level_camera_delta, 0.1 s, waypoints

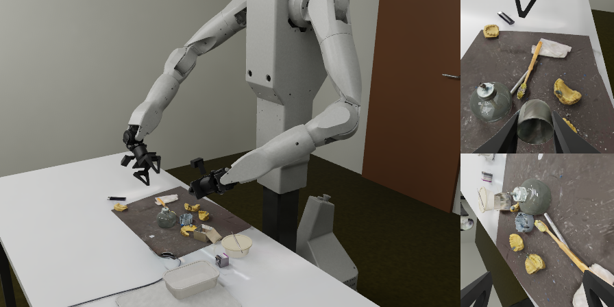R -317 771 1829, 45 59 -67, -55 77 32, 81. L -136 753 1664, -57 48 66, 73 -7 68, 30. Base. Head 0 57. Camera 901, 0 34 94, 100 0 0

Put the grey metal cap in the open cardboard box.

R453519495522489532501 L520517465477491478489 B500500500 E500501
